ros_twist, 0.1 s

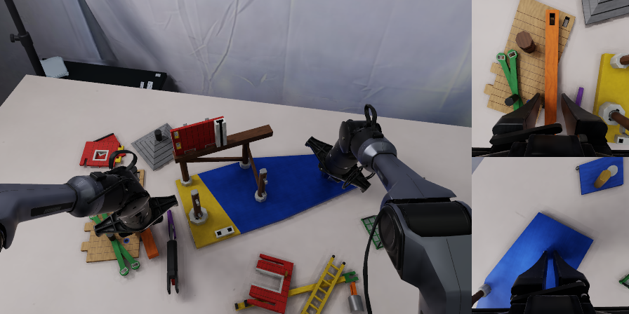R 510 -195 24, 28 6 -96, -53 -82 -20, 9. L 310 203 30, 22 14 -97, 56 -83 1, 38. Camera -16 -55 734, 60 10 -79, 16 -99 0

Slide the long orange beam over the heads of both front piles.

right_twist: {linear: {x: 0.000, y: 0.000, z: 0.000}, angular: {x: 0.00, y: 0.00, z: 0.00}}
right_gripper: {position: 0.008}
left_twist: {linear: {x: 0.000, y: 0.000, z: 0.000}, angular: {x: 0.00, y: 0.00, z: 0.00}}
left_gripper: {position: 0.037}
